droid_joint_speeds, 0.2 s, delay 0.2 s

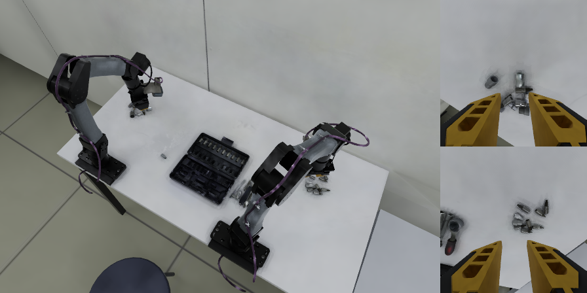R joints -18 104 80 -63 1 -51, 324 -417 96, 3 -4 -100, 55 -84 5, 33. L joints 5 95 57 -45 1 47, 303 334 49, 13 0 -99, -67 -74 -9, 37. Camera -239 -376 1035, 45 27 -85, 51 -86 0

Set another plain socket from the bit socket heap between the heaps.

[0.01, 0.09, -0.21, 0.29, 0.01, 0.05, 0.63, 0.00, 0.00, 0.00, 0.00, 0.00, 0.00, 0.61]
